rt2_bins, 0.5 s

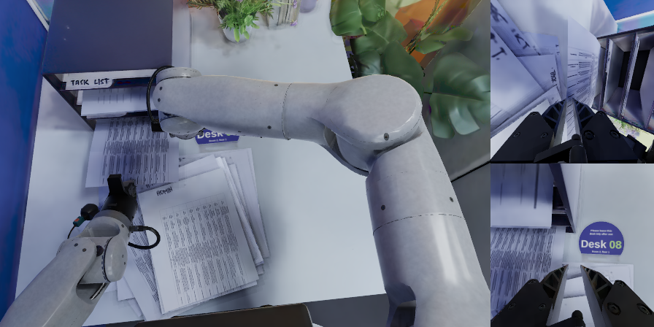R 469 84 105, 24 8 -97, 1 -100 -8, 19. L 367 216 74, 74 -7 -67, 67 -2 75, 9. Camera 95 -14 853, 35 -4 -93, -10 -99 0

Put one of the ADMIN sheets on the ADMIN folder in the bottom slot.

0 97 96 131 128 125 134 194 163 128 124 128 140 127 255
